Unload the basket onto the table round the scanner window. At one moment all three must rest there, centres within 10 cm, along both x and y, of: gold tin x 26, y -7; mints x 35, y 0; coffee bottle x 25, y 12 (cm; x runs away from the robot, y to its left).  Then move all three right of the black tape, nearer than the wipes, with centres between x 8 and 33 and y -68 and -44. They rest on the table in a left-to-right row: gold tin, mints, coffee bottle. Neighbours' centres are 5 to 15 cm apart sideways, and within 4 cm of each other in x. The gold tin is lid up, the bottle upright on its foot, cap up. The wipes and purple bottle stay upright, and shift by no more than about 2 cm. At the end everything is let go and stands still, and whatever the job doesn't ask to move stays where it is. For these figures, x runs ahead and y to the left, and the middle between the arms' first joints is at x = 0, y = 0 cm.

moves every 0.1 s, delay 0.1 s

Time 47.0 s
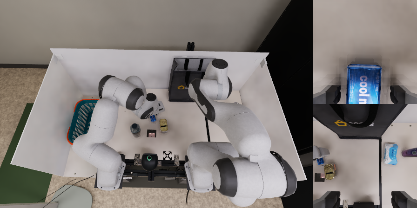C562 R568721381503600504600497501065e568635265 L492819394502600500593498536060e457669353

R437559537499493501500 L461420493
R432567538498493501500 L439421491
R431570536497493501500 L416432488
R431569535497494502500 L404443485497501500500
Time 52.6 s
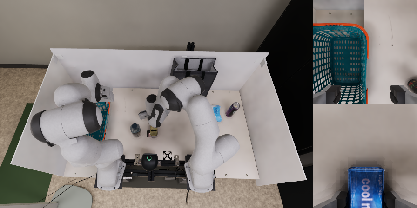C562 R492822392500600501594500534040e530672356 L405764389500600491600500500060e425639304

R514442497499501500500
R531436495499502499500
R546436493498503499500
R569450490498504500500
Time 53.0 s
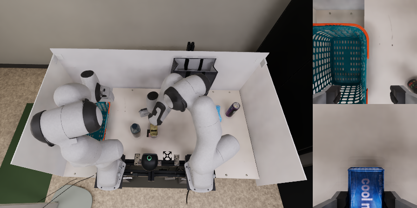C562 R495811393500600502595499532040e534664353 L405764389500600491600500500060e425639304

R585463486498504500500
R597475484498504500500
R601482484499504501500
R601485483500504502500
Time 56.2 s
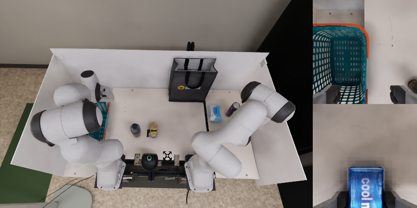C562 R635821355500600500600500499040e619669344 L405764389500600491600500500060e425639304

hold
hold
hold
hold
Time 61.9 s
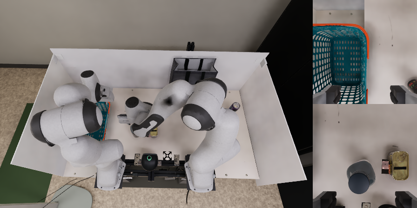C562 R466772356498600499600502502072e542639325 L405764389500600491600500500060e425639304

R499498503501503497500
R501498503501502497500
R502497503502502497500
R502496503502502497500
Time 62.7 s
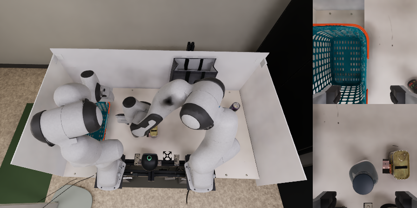C562 R464772357500600500600500499072e541640326 L405764389500600491600500500060e425639304

R502498500
R502498500
R502498500
R502498500
R502499500
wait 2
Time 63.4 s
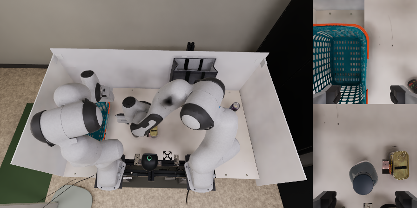C562 R464772357500600500600500499072e541640325 L405764389500600491600500500060e425639304

R502500499
R502500499
R502500499
hold
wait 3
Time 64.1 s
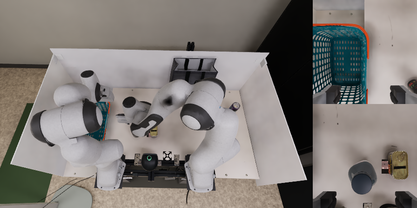C562 R465772357501600500600499499072e541639325 L405764389500600491600500500060e425639304

hold
R497511501
R495522501
R494534501
R492544501
R490545500
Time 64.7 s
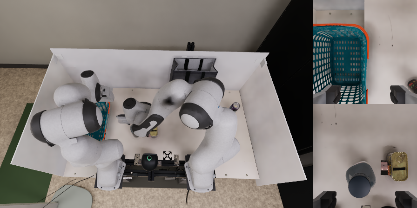C562 R466775357502600502600498500072e540641327 L405764389500600491600500500060e425639304

R489542501
R487531502
R487521503
R488513504
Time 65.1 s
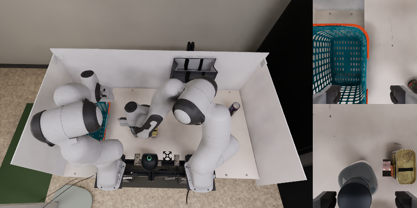C562 R466784356502600500600498500072e536645332 L405764389500600491600500500060e425639304

R488509504
R489508504
R491508502
R494507501
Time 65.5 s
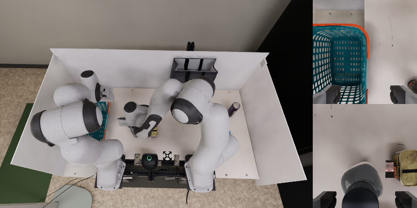C562 R464785357501600501600499500072e534647333 L405764389500600491600500500060e425639304

R497505500
hold
hold
R501498500
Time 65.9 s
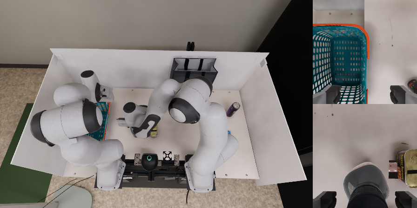C562 R463787357500600500600500499072e533648334 L405764389500600491600500500060e425639304

R502497500
R502497500
R502497500
R502497500
R502497500
R502497500
R502497500
R502498500
R502499499
R502499499
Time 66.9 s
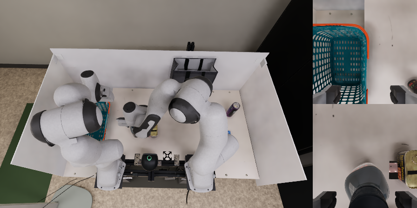C562 R463787357500600501600500499072e533648334 L405764389500600491600500500060e425639304

R503500498
R503500498
R502500499
hold
R500500500500500500495
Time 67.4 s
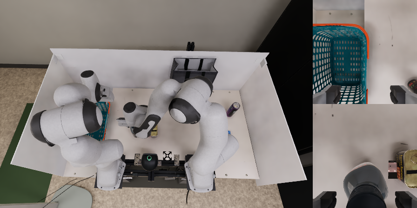C562 R463787357500600501600500499072e533648334 L405764389500600491600500500060e425639304

R500500500500500500495
R500500500500500500493
R500500500500500500493
R500500500500500500493
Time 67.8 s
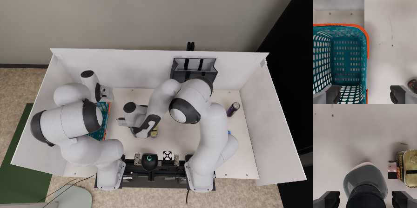C562 R463787357500600501600500499061e533648334 L405764389500600491600500500060e425639304

R500500500500500500493
R500500500500500500493
R500500500500500500493
R500500500500500500493
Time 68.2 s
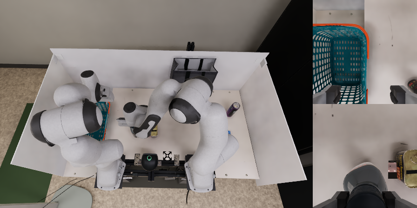C562 R463787357500600501600500499041e533648334 L405764389500600491600500500060e425639304

R500500500500500500493
R500500500500500500493
R500500500500500500493
R500500500500500500495
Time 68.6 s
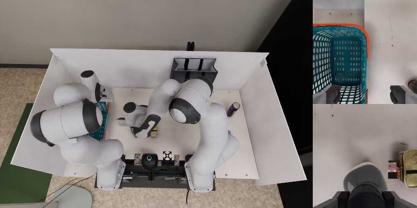C562 R463787357500600501600500499038e533648334 L405764389500600491600500500060e425639304

R500500500500500500495
R500489500500500500506
R501478500
R506460503
R512447504499501499500
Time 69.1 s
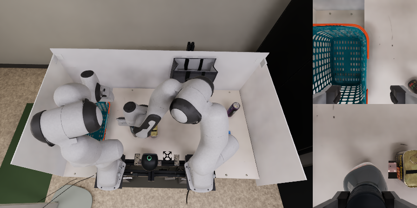C562 R463784357499600501600501499038e535646332 L405764389500600491600500500060e425639304

R526442511499503499500
R538444516500505499500
R557456524500509499500
R571467529500512499500
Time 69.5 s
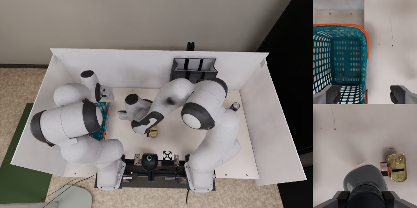C562 R469769362499600500600501493038e544638324 L405764389500600491600500500060e425639304

R582477534500514499500
R587482536500515499500
R588484538500515499500
R587484538499515500500
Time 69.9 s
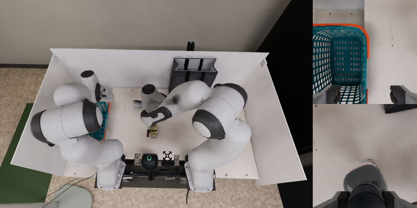C562 R492763373500600501597500477038e553633314 L405764389500600491600500500060e425639304

R584484537499515500500
R583485535499516501500
R581486531499516501500
R581488526499516501500
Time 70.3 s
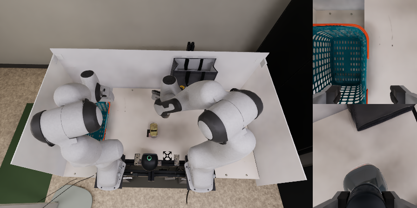C562 R519759386501600501591499459038e559631309 L405764389500600491600500500060e425639304

R580490520499515501500
R579491515499515501500
R579493509499515501500
R580494504499515501500
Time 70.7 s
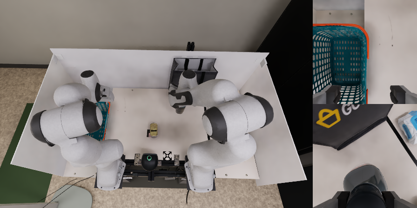C562 R545757393501600501582499443038e564630306 L405764389500600491600500500060e425639304

R580496498499515501500
R581497493499515501500
R581499487499515501500
R582501482500515500500
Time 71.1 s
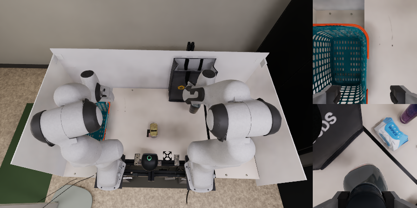C562 R570757393501600500569500428038e568629304 L405764389500600491600500500060e425639304

R582503476500515500500
R582504471500515500500
R582506466501515500500
R582507462501515500500
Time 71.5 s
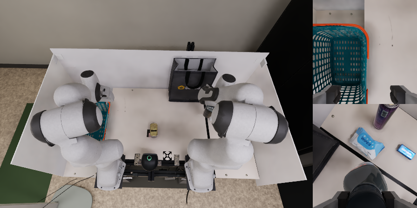C562 R596759385500600499555499416038e571629302 L405764389500600491600500500060e425639304

R582508459502514500500
R583509458502514499500
R583510458501514499500
R585512458501515499500
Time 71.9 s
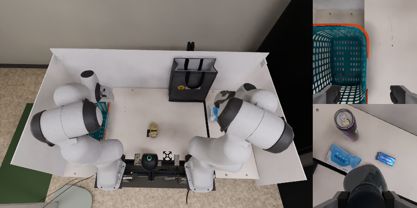C562 R620761372500600500538500408038e575629301 L405764389500600491600500500060e425639304

R584515461500514499500
R585517464500514499500
R570529475499510499500
R556541484499507500500
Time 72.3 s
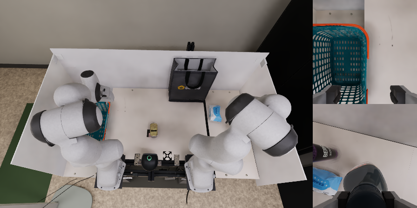C562 R642763357500600501522501402038e581630303 L405764389500600491600500500060e425639304

R537555495498503500500
R524565501
R517558505497499499500
R513548507497498499500
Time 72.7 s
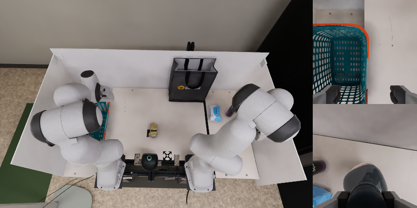C562 R651775353499600502515502401038e590634315 L405764389500600491600500500060e425639304

R512534508498497499500
R512524508
R512515507
R511510506
